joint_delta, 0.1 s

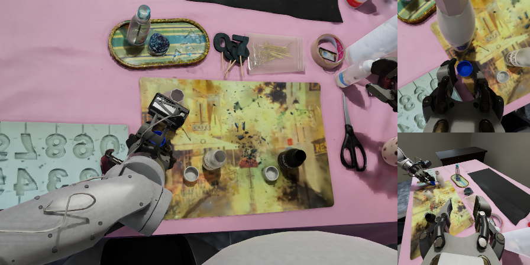R joints 9 -12 -45 -74 -49 -45 -60, 410 -360 219, 46 87 -16, 88 -47 0, 51. L joints 56 -50 -11 -114 47 42 -35, 324 53 41, 54 -32 -78, -51 -86 0, 34. Camera 157 210 849, 21 -29 -93, -8 -96 28

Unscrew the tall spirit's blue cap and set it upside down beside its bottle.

R499507497534490487476501 L510489497528499491514487
